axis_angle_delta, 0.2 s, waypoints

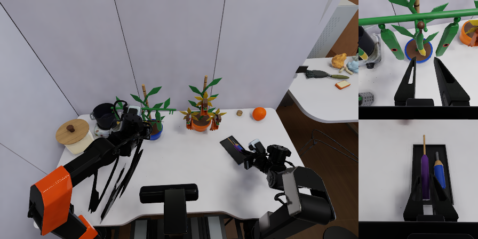R 328 -314 60, 76 42 -50, 48 -88 0, 12. L 367 128 240, 85 -12 -51, -16 -99 -3, 29. Camera -88 -18 814, 64 -1 -77, -2 -100 -1

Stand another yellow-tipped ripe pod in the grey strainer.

right position: 0.0 0.0 0.0; rotation: 0.80 0.51 0.31 0.1; gripper: 0.0
left position: 0.1 0.6 2.1; rotation: -0.77 -0.61 0.19 2.6; gripper: 3.0
